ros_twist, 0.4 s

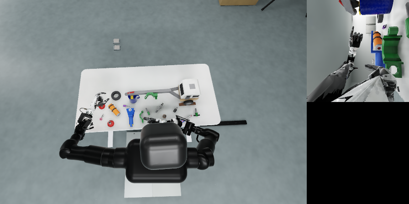R 283 82 88, 35 93 14, 1 14 -99, 29, tips -17 118 199, -17 165 214, -29 117 165, -49 121 160, -70 124 156. L 435 365 162, 52 -85 -4, 85 52 -7, 47, tips 19 96 206, 20 173 209, 30 114 157, 51 119 153, 72 125 149. Camera 2 26 1207, 35 -1 -94, 0 -100 1

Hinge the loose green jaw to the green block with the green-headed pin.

right_twist: {linear: {x: 0.021, y: -0.008, z: -0.004}, angular: {x: 0.19, y: 0.56, z: -0.36}}
right_gripper: {position: 0.027}
right_thumb: {thumb_x: 0.000, thumb_y: 0.000, thumb_z: 0.000}
right_index: {index_x: 0.000, index_y: 0.000, index_z: 0.000}
right_middle: {middle_x: 0.000, middle_y: 0.000, middle_z: 0.000}
right_ring: {ring_x: 0.000, ring_y: 0.000, ring_z: 0.000}
right_little: {little_x: 0.000, little_y: 0.000, little_z: 0.000}
left_twist: {linear: {x: 0.000, y: 0.000, z: 0.000}, angular: {x: 0.00, y: 0.00, z: 0.00}}
left_gripper: {position: 0.045}
left_thumb: {thumb_x: 0.000, thumb_y: 0.000, thumb_z: 0.000}
left_index: {index_x: 0.000, index_y: 0.000, index_z: 0.000}
left_middle: {middle_x: 0.000, middle_y: 0.000, middle_z: 0.000}
left_ring: {ring_x: 0.000, ring_y: 0.000, ring_z: 0.000}
left_little: {little_x: 0.000, little_y: 0.000, little_z: 0.000}
